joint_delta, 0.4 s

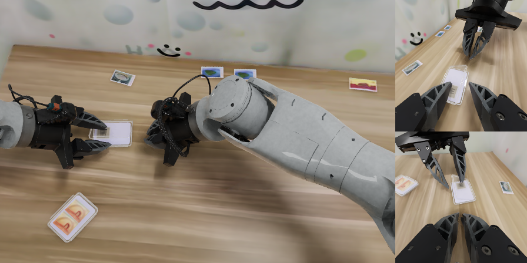R joints -29 -65 2 -77 46 23 29, 441 102 31, 9 70 -71, 99 -13 -1, 10. L joints 69 -33 -55 -87 -23 15 -54, 433 200 36, 26 -66 -70, -93 -36 -1, 35. Camera 102 -21 801, 42 4 -91, 8 -100 0

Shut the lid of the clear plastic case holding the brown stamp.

R503532538453492534511520 L531487485509517481506499
